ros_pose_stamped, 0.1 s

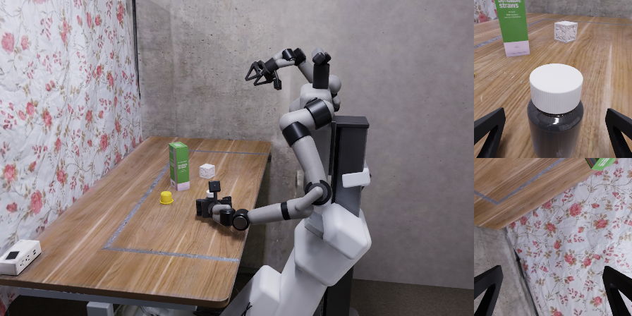R 277 -256 448, 78 -1 -62, 32 86 40, 89. L 387 146 42, 34 -93 -12, -94 -35 0, 89. Camera 48 1789 836, 13 -93 -34, -99 -14 0
right_pose: {position: {x: 0.2774, y: -0.2561, z: 0.4483}, orientation: {x: 0.239, y: 0.868, z: 0.112, w: 0.421}}
right_gripper: {position: 0.0891}
left_pose: {position: {x: 0.3866, y: 0.1460, z: 0.0421}, orientation: {x: 0.616, y: -0.428, z: 0.542, w: 0.380}}
left_gripper: {position: 0.0891}

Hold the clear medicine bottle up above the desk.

left_pose: {position: {x: 0.3895, y: 0.1393, z: 0.0403}, orientation: {x: 0.616, y: -0.430, z: 0.542, w: 0.378}}
left_gripper: {position: 0.0889}
